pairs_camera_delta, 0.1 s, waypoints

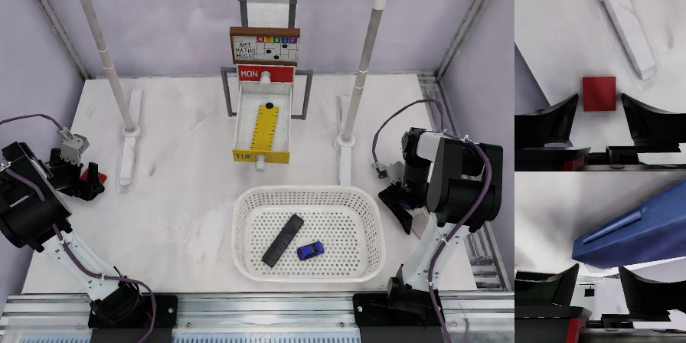R 421 128 1000, 16 70 70, 87 -43 23, 80. L -475 27 1071, 30 -19 94, 91 33 -23, 87. Camera 944, -2 -51 -86

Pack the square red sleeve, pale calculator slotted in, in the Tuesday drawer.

R: position x=+0 y=+0 z=+4 rotation rx=+1.2 ry=-0.1 rz=+0.8 grip=+1 | L: position x=-2 y=+1 z=+0 rotation rx=-0.4 ry=-0.5 rz=-0.8 grip=+1
